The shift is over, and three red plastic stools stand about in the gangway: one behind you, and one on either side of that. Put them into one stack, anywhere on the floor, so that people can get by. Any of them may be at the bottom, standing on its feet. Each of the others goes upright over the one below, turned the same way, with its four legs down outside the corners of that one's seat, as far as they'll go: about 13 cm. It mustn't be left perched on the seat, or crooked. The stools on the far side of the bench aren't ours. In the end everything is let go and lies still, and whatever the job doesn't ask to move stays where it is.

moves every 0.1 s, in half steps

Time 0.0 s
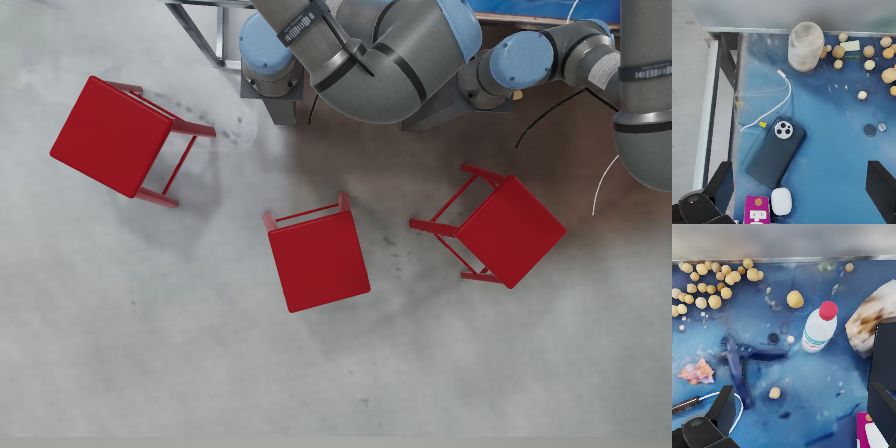C597 R645704411503588548600500494088 L472706420502588548600499498087

L485508492496492499500
L445528468487468494500
L393556432476436485500
L359576393467410481500
L354584359462396477500
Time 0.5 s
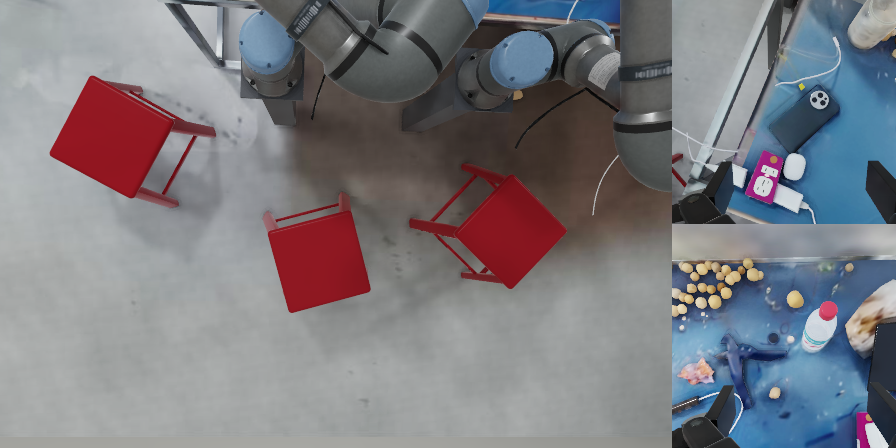C597 R645704411503588548600500494088 L453716406494595532592493539087

L372580341460392477500
L400570341465398479500
L434552364471416484500
L465534408480446491500
L486514458491476495500
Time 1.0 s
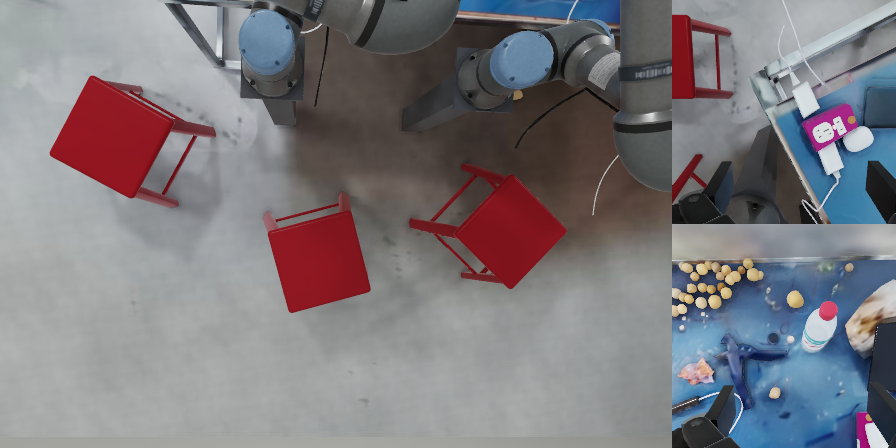C597 R645704411503588548600500494088 L435729376494600504548499588087

L497504490498494498500
hold
hold
hold
hold
L491500491498494500500
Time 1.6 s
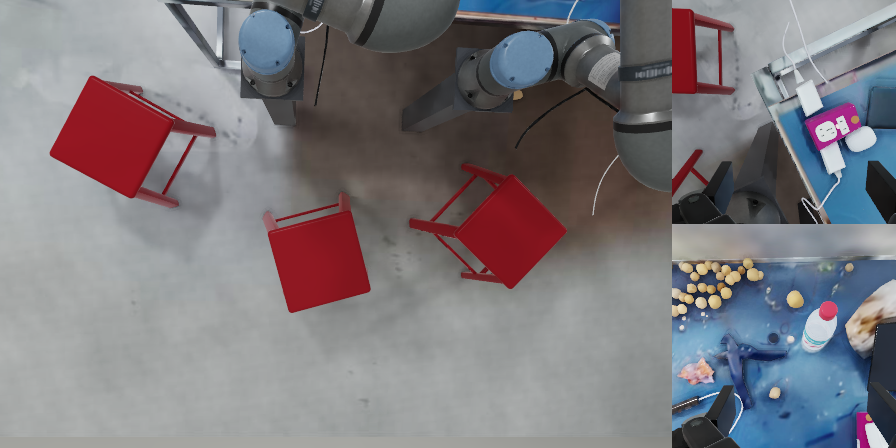C597 R645704411503588548600500494088 L435730376495600504546499589087

L465506467492480501500
L431516425484456500500
L402524381476432499500
L390530338467414499500
L393532301462402499500
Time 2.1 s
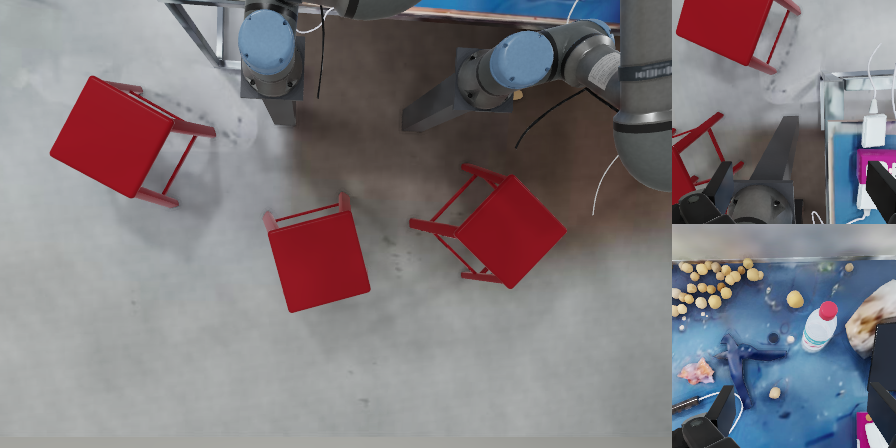C597 R645704411503588548600500494088 L417734352498599485502516599087

L406532269458394500500
L433528247454390501500
L466526236451390499500
L501522241451394499500
L528518258453404499500
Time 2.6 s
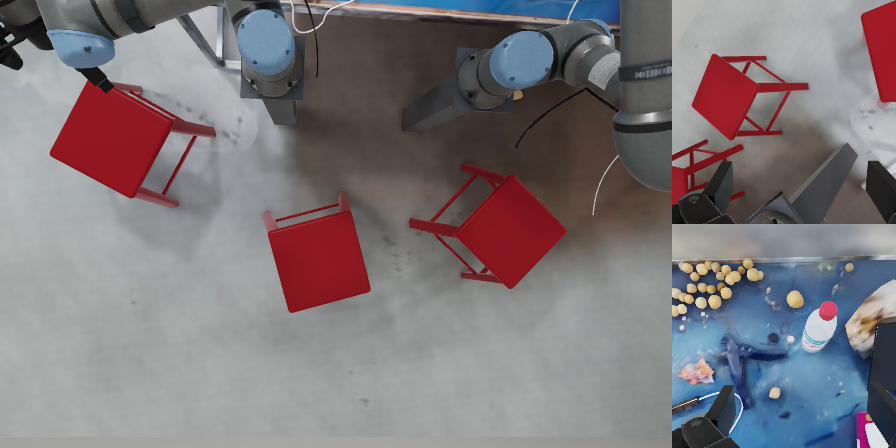C597 R645704411503588548600500494088 L407740294525587457431547555087

L548512287457416496500
L558510324463432495500
L554506369471448496500
L537502420482468499500
L518502467492486499500
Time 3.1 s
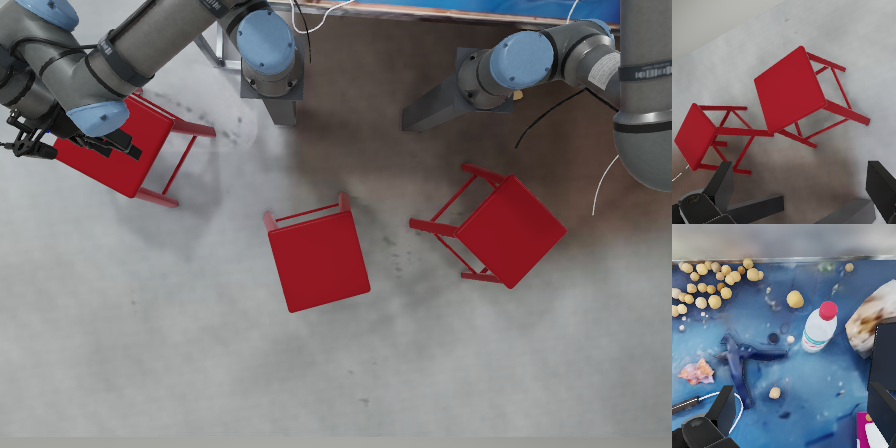C597 R645704411503588548600500494088 L417742262547575454418556508087

L503500492
hold
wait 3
R506502501500502500500
R526510500498510498500
R557522500493522497500
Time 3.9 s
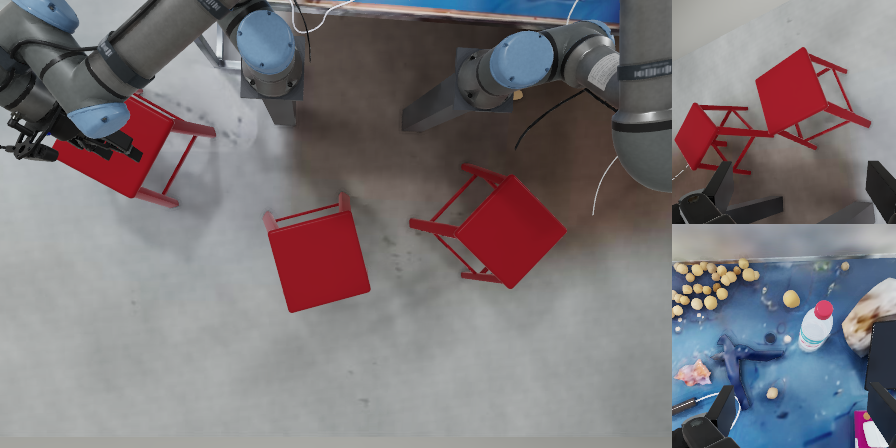C597 R648705411505588547600500490088 L417742261547575453418556507087

R589536497489534495500
R618548489485544494500
R642556478483552492500
R664564458481560493500
R681572438479566493500
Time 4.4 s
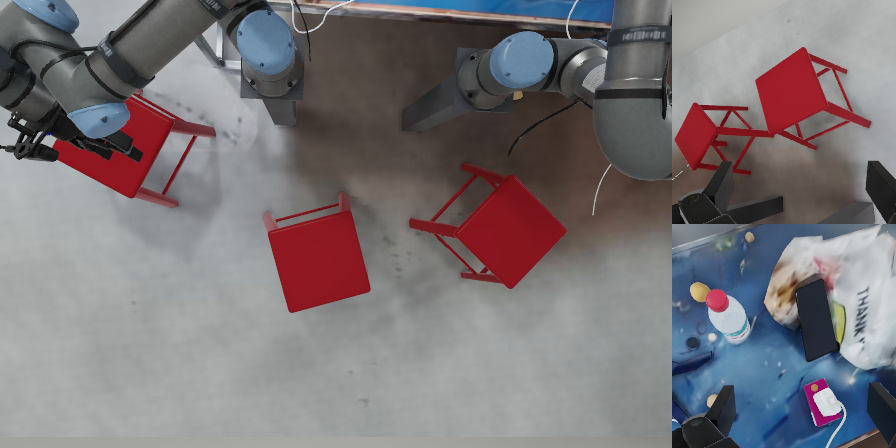C597 R678717406525592530588491454088 L417742261547575453418556507087

R689578410477572493500
R693580381475576494500
R689582352473578494500
R679584323473580496500
R661586299471580496500
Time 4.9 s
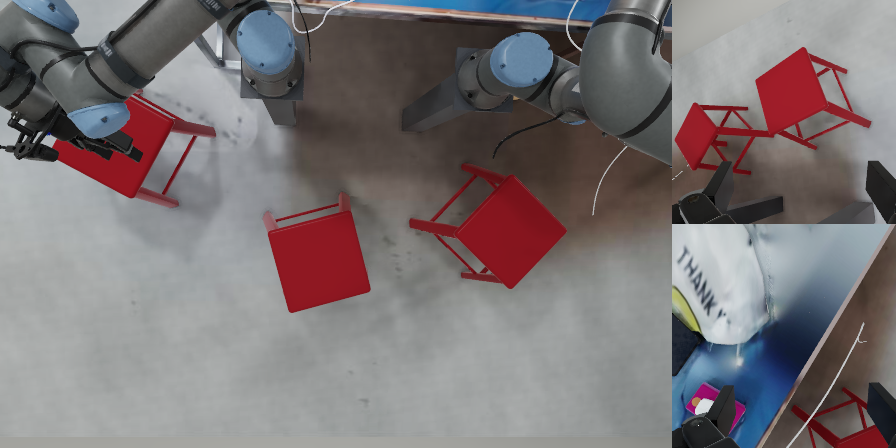C597 R721736374536593490545474415088 L417742261547575453418556507087

R638582278471578498500
R612580268472576500500
R583576260474572502500
R556572260474570502500
R529566269474562504500
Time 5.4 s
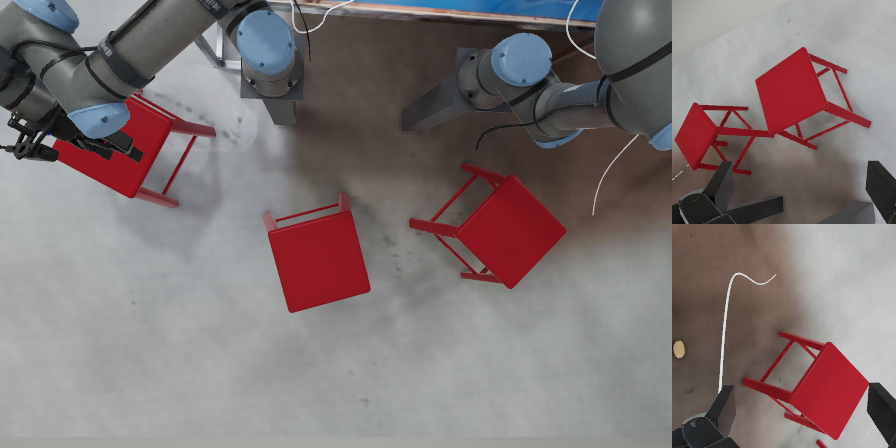C597 R743753321519586453492454412088 L417742261547575453418556507087

R510560286477558505500
R491552309480550505500
R480544335482544505500
R477534368486534504500
R478526402491524505500
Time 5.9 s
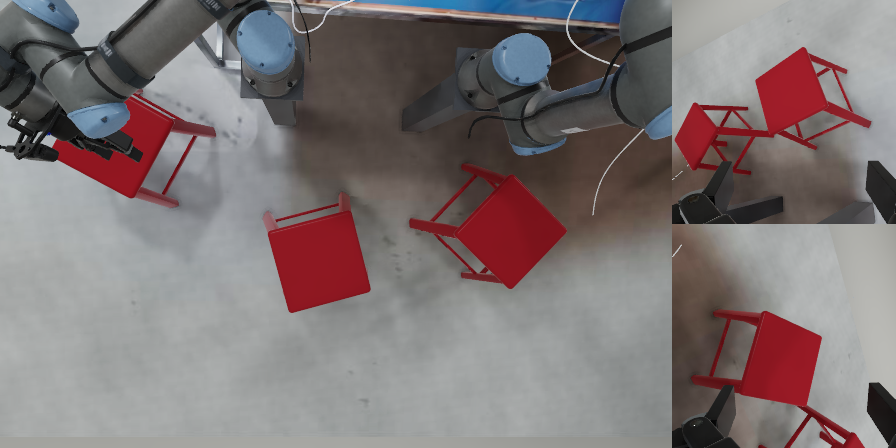C597 R740763282496579439465441427088 L417742261547575453418556507087

R486516441494514503500
R492508475498506502500
R499502494
hold
hold
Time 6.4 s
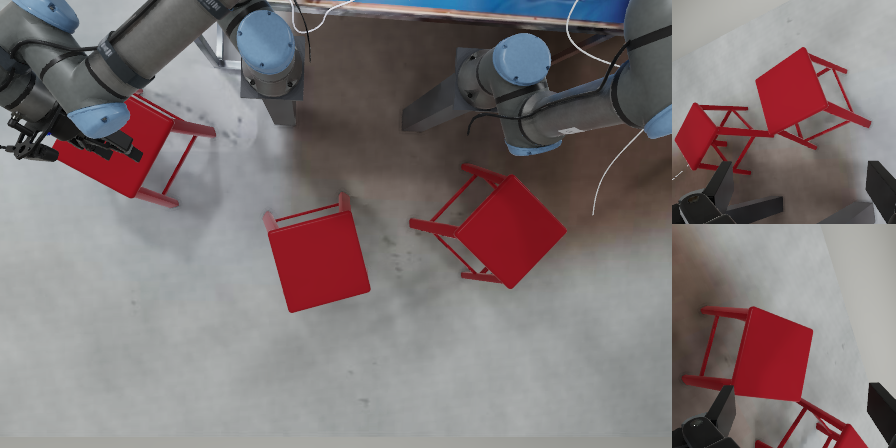C597 R739765276492578438462440429088 L417742261547575453418556507087

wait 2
R499504492496500503500
R494512471491496507500
R489522437482490517500
R480532404474484530500
R470538379466480541500
R460540360461476552500
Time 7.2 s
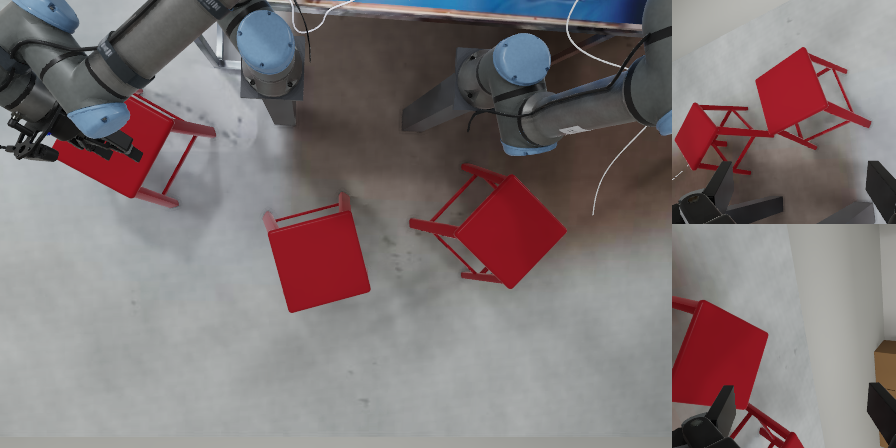C597 R735771258485562423484422440088 L417742261547575453418556507087

R450540348460472562500
R443540343460470574500
R437538343461468582500
R432538352464468590500
R430540363467470596500
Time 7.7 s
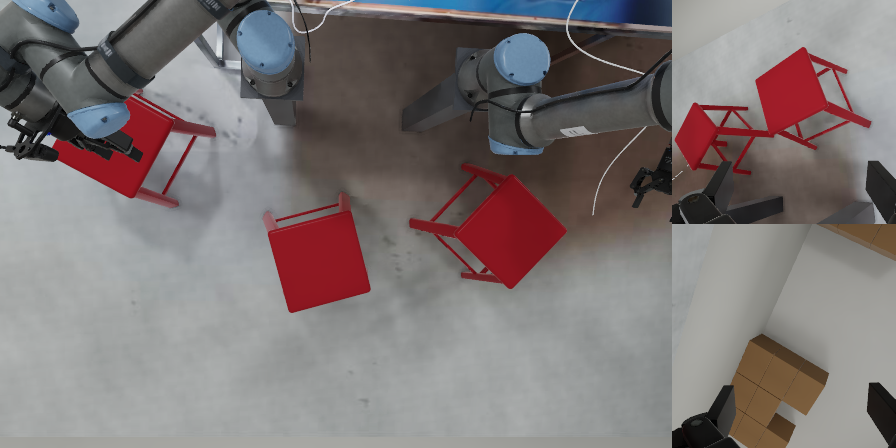C597 R721779222480524405549418469088 L417742261547575453418556507087

R432544378472472599500
R432548395476472600500
R435552412480472600500
R437558430485474595500
R444562445488476589500
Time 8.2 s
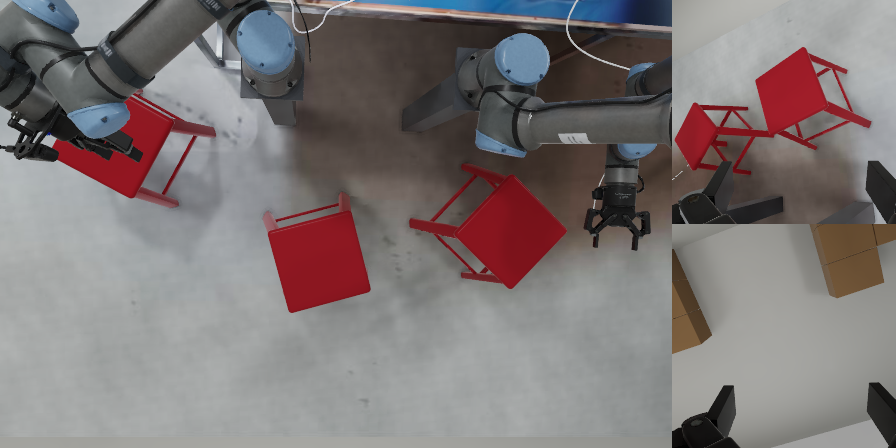C597 R706791201495495400597476497088 L417742261547575453418556507087

R448562461491480580500
R454558472494482570500
R461550483496486555500
R470540490498488541500
R481524497499492524500
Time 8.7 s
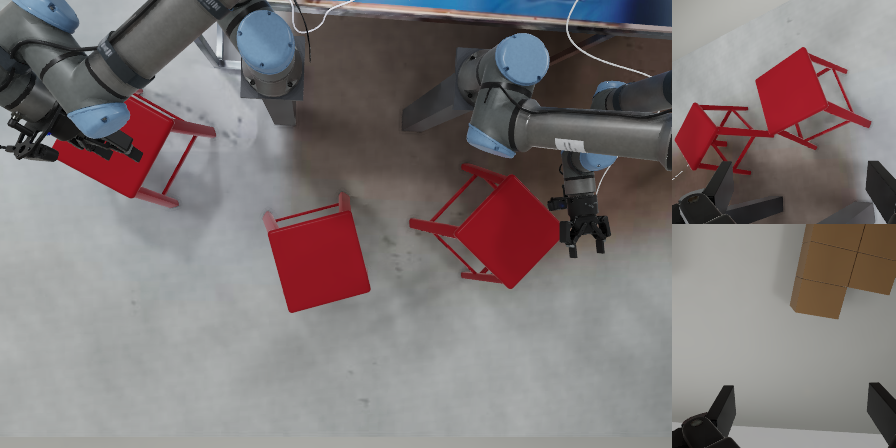C597 R697803195511493401597523509088 L417742261547575453418556507087

R492510499499496510500
hold
hold
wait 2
R495504497
R486510486499500504500
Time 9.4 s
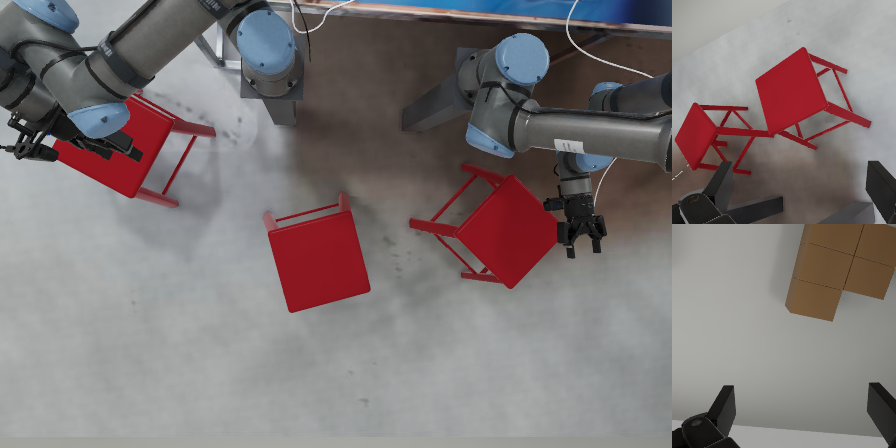C597 R696804195512493401596526510088 L417742261547575453418556507087

R469522470499500508500
R451532456498498512500
R432544447498496516500
R415556444497496519500
R397568446497496523500
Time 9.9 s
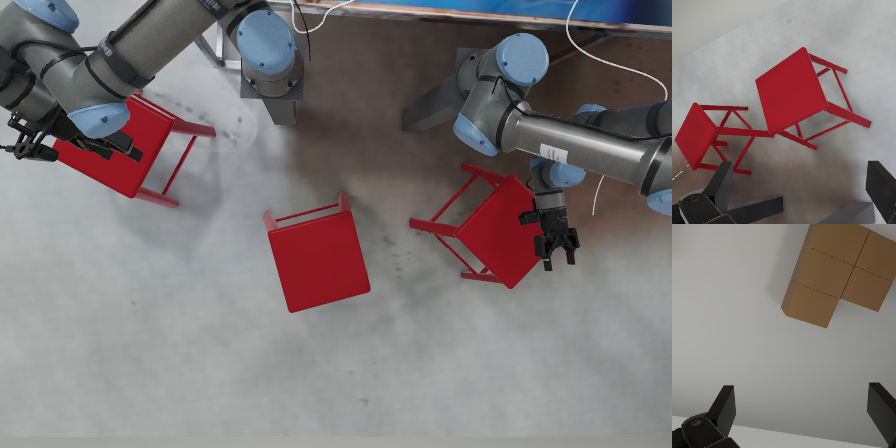C597 R682813184515493401592537512088 L417742261547575453418556507087

R382578452499496522500
R368586464501494524500
R360592480503494524500
R354598499503494524500
R355598519505494521500
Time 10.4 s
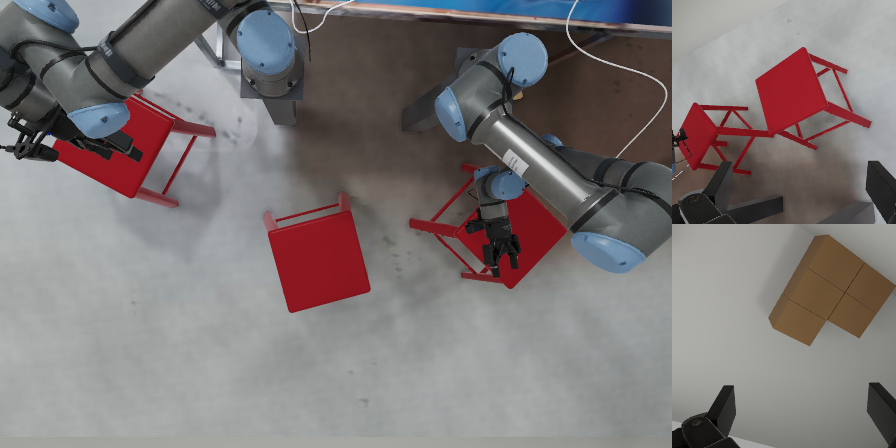C597 R651834179521498402583554517088 L417742261547575453418556507087

R358598539507494519500
R369594557509494517500
R381590572508494515500
R398582579508494511500
R417570581507494509500
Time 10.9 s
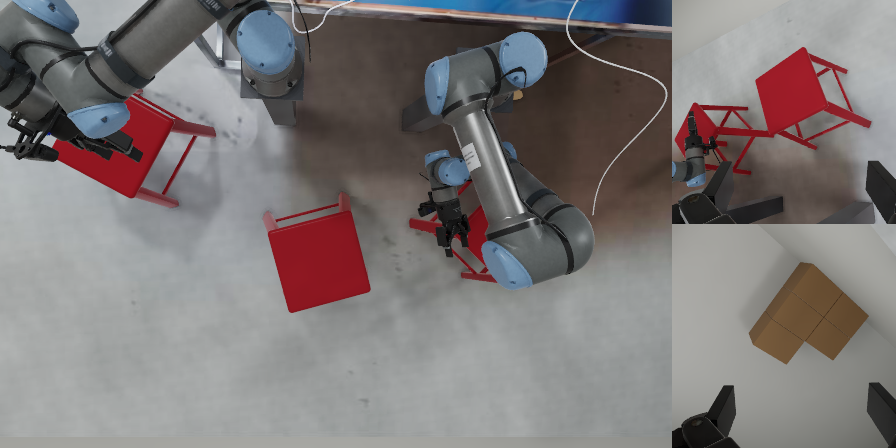C597 R623855194525507404575562524088 L417742261547575453418556507087

R434558576507494507500
R451546568505496505500
R467534551
R482520533502498502500
R492508513
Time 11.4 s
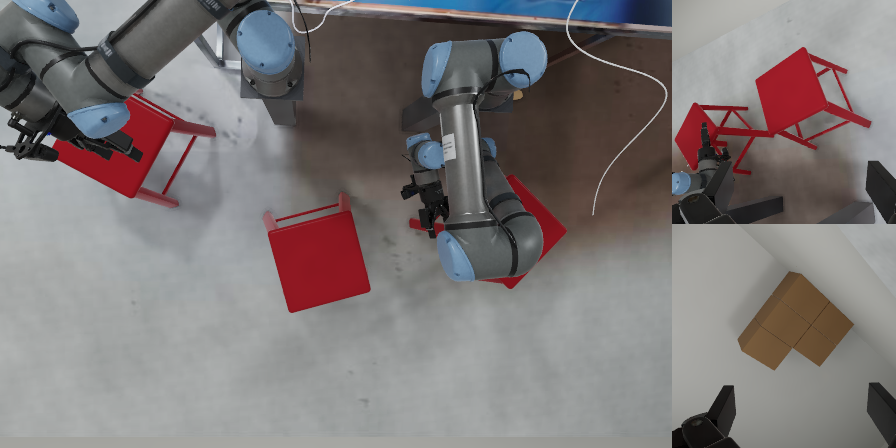C597 R614864206528512405572563529088 L417742261547575453418556507087

hold
hold
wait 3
R506504499498498502500
R522516501494488511500
R547534505487476520500
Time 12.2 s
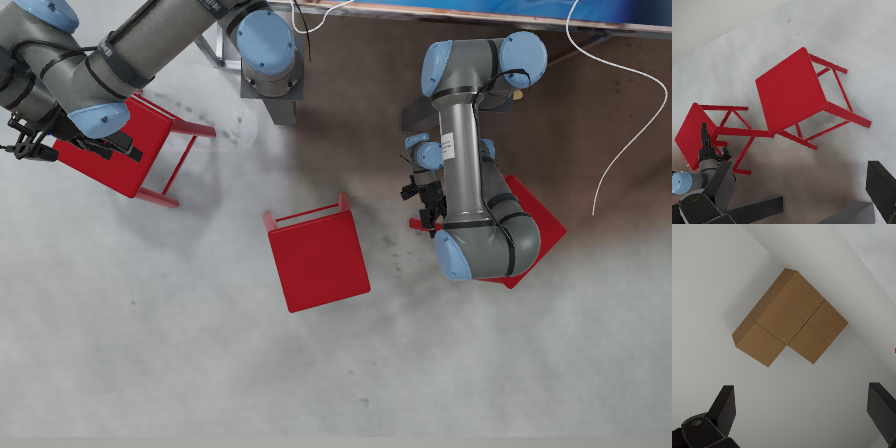C597 R616865206532511406568567530088 L417742261547575453418556507087

R566552513480464531500
R580568525475456538500
R586578538468450543500
R587584554460446546500
R580586567456446545500
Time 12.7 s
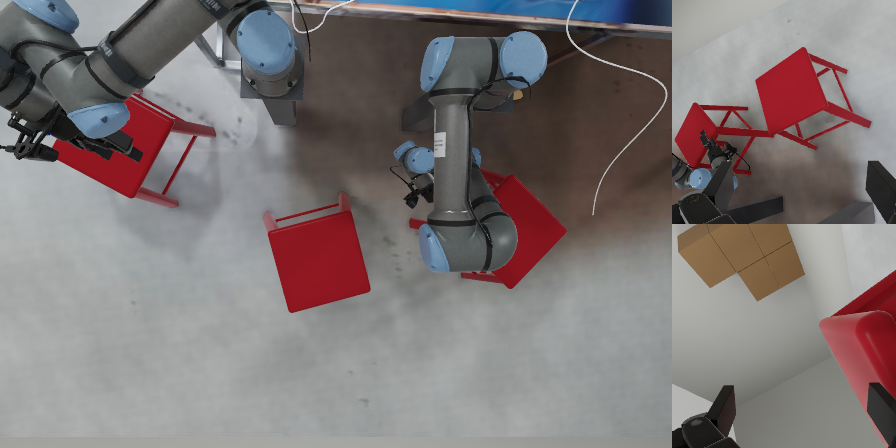C597 R635881214562504422530591529088 L417742261547575453418556507087

R571584575453448541500
R562580578456454535500
R547570574460460528500
R533554562467470521500
R518536540478480513500
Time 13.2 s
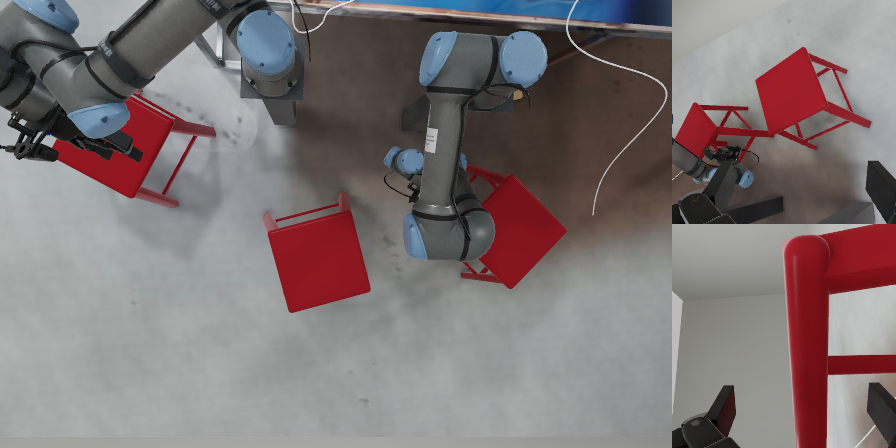C597 R646896229584500445502600502088 L417742261547575453418556507087

R509516519491492505500
R501506506
R501502504
R501502504
R501502504
R501502504
hold
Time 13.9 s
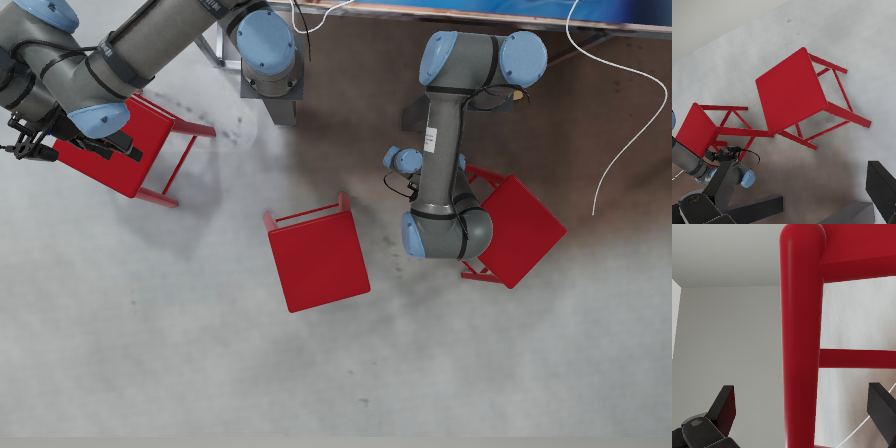C597 R647898230585500447500600500088 L417742261547575453418556507087

hold
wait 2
R511500494
R520500487
R528500482
R526500482
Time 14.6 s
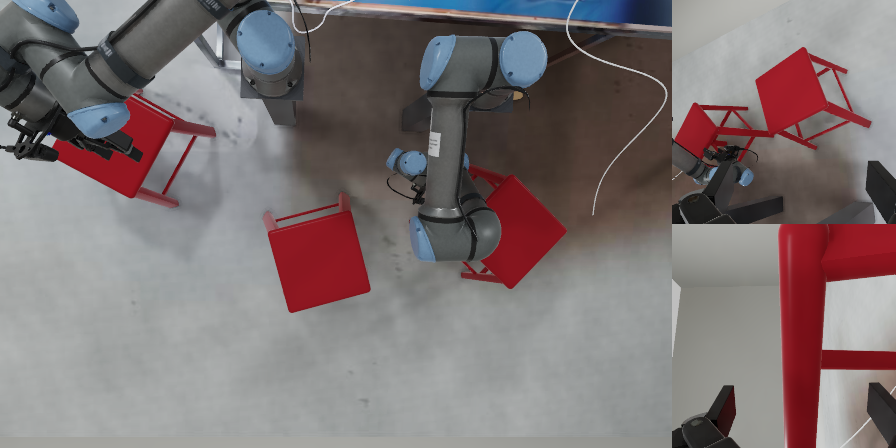C597 R650898228585500447500600500088 L417742261547575453418556507087

R526500484
R526500482
R528500482
R528500482
R527500480
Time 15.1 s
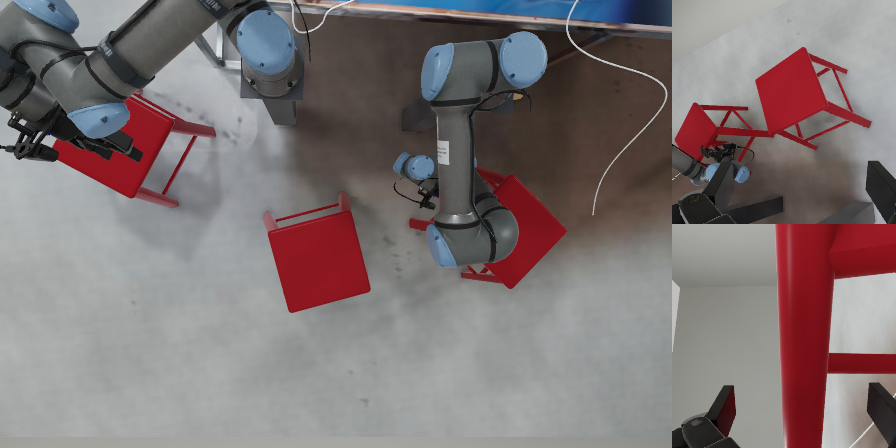C597 R657898225585500447500600500088 L417742261547575453418556507087

R525500480
R527498478
R527498478
R518498485
R516498486500500500489
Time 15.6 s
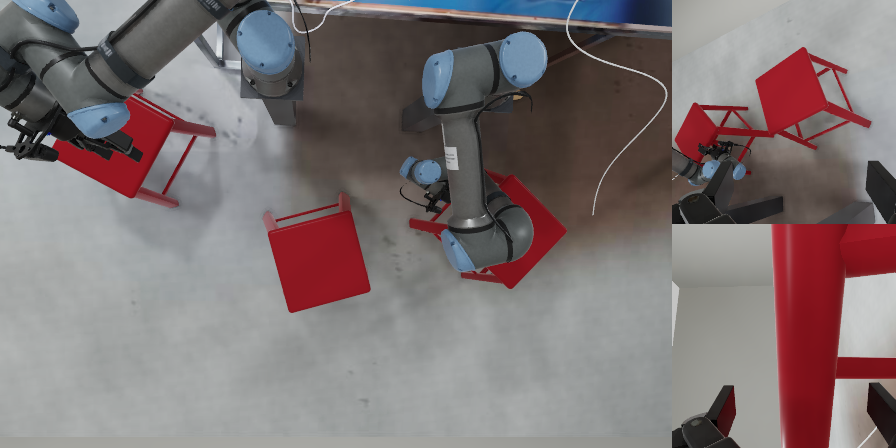C597 R662898222585500447500600501088 L417742261547575453418556507087

R518498485500500500489
R518498485500500500490
R516498486498500500491
R516498486498500500491
R518498485498500500492
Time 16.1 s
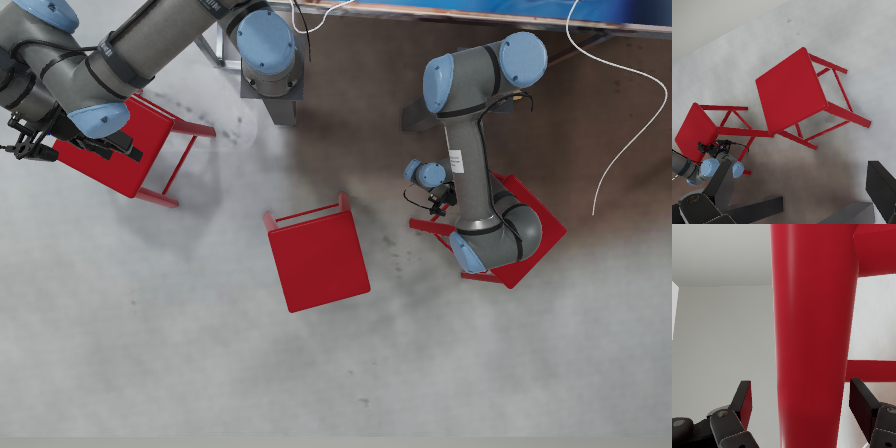C597 R666898219585500447500600500068 L417742261547575453418556507087

R512498488
R505498491500502500460
R501498494500502500460
R499498496500500500460
R500498498500500500460
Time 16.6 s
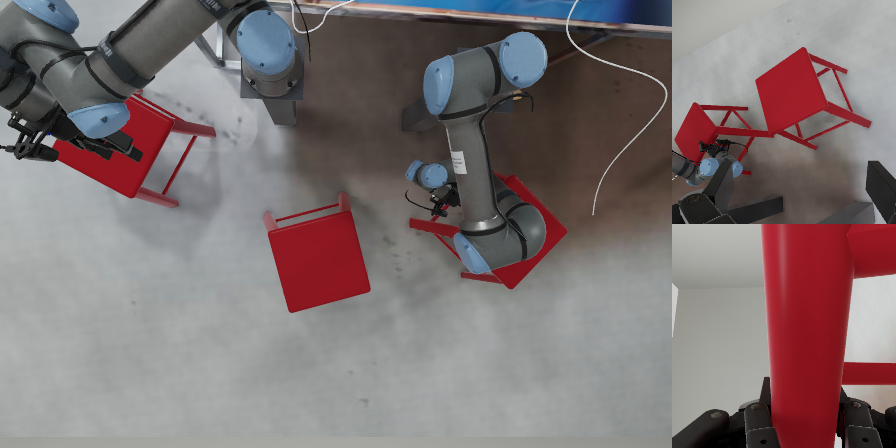C597 R667898218585501447500600501038 L417742261547575453418556507087

R502498498500500500463
R501496496498500498463
R502496498498500498463
hold
hold
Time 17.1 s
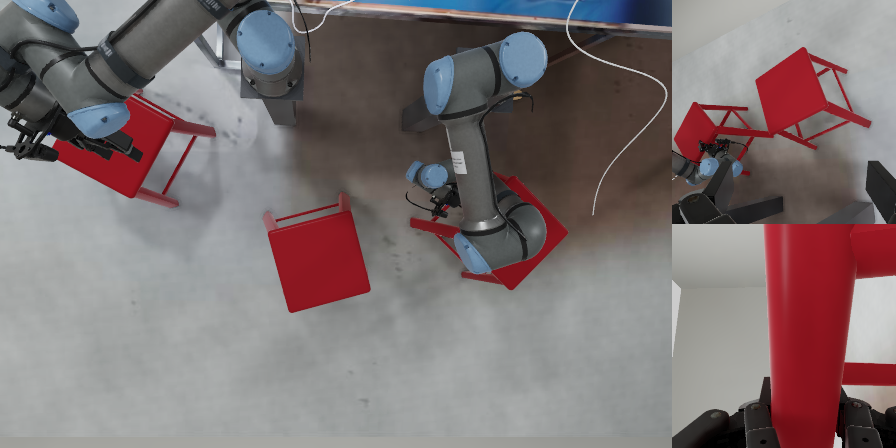C597 R667898218585499447500600500038 L417742261547575453418556507087

R498502502
hold
R498496502
R500488500
R500478500500500498490
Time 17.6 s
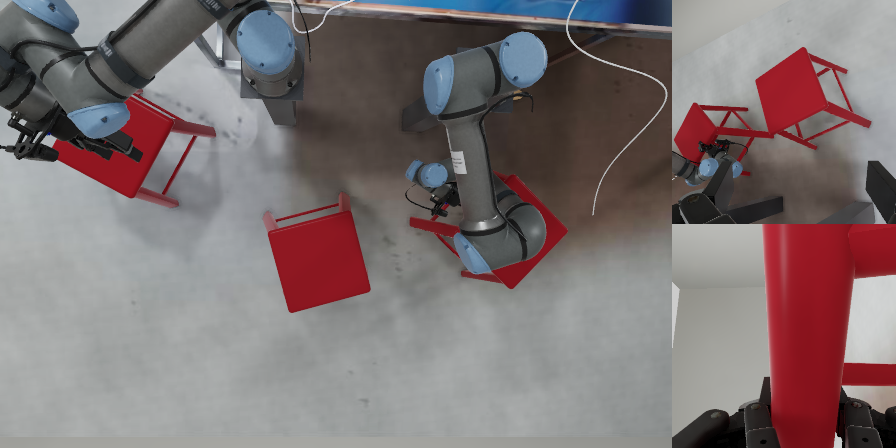C597 R667897219585500447500600500038 L417742261547575453418556507087

R501468496497500496490
R501464496
R501464496
R501476496
R501488496
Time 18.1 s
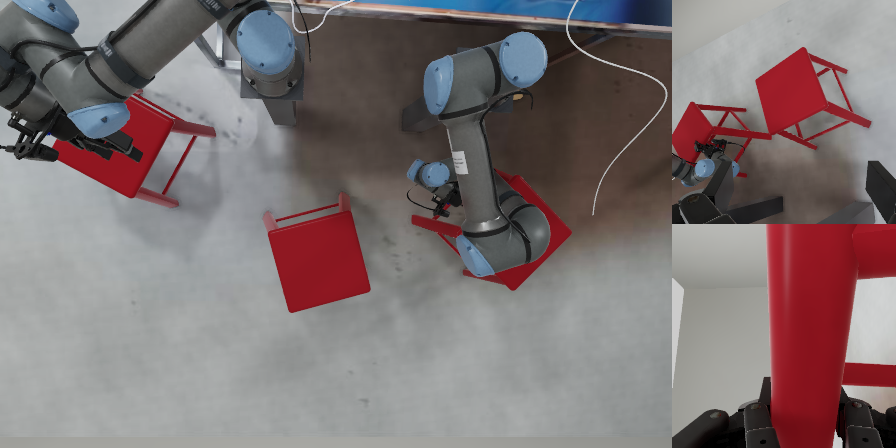C597 R667891219585499447502600500038 L417742261547575453418556507087

R501496496
R501496496
R501496496
R501498496
hold
hold
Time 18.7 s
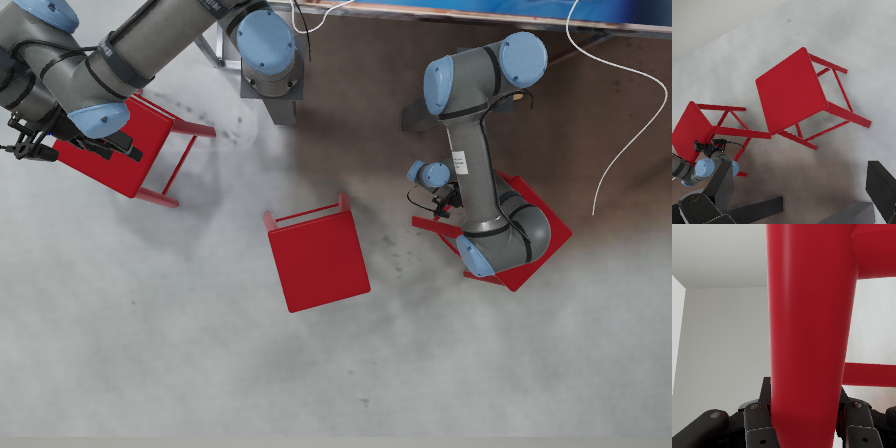C597 R667891218585498447502600499038 L417742261547575453418556507087

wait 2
R501494494
R503478475498502498490
R507456450498506498490
R509430424500508500490
R513406407500510500490
